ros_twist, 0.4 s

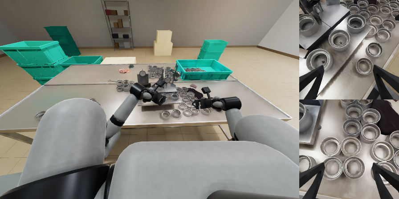R 495 -323 124, 66 12 -74, 18 -98 0, 89. L 493 -16 188, 49 -53 -69, -73 -68 0, 89. Base. Camera 65 60 605, 70 -1 -71, -1 -100 0

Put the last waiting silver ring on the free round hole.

finished: true
